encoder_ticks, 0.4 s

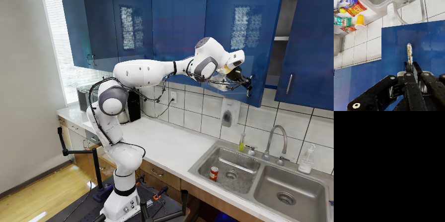R joints -10 -19 -30 -106 -8 142 -5, 452 -451 851, 63 -48 -62, 61 80 0, 8. Camera -500 -636 1080, 75 54 -37, 58 -81 0
1930,1830,1703,837,1961,3662,1993,8

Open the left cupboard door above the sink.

1736,1527,1918,579,1792,3609,2223,0
